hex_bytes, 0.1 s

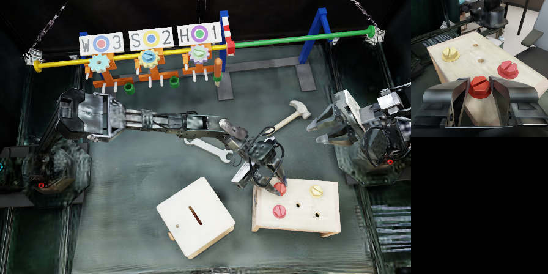R 245 743 304, -77 63 -13, 62 68 -40, 37. L 175 859 206, 70 36 -61, -66 0 -75, 25. Camera 1003, -2 93 37, 100 2 0

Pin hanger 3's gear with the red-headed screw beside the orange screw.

80080080080080080069981F8037EF7F87EB7EFFFF
